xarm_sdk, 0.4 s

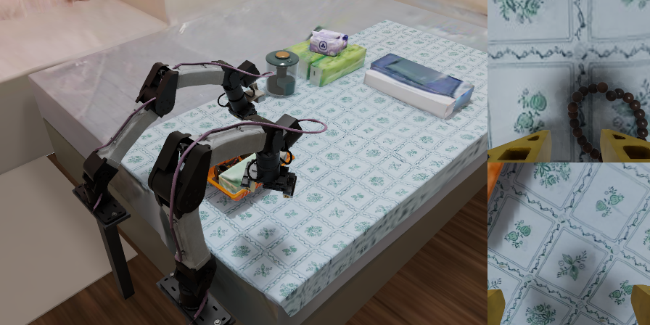R 300 -179 138, 23 16 -96, 54 -84 -1, 79. L 576 207 40, 37 0 -93, 0 -100 0, 30. Camera -325 -769 943, 52 57 -64, 74 -67 0
right.set_servo_cartesian([299.6, -179.4, 138.3, -179.3, -16.0, 32.3])
right.set_gripper_position(712)
left.set_servo_cartesian([576.0, 207.1, 39.6, -179.7, -21.8, -0.3])
left.set_gripper_position(270)

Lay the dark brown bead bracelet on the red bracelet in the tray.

right.set_servo_cartesian([299.5, -179.3, 138.5, -179.3, -15.9, 32.3])
right.set_gripper_position(721)
left.set_servo_cartesian([575.9, 205.9, 16.1, -179.9, -21.8, -0.3])
left.set_gripper_position(271)
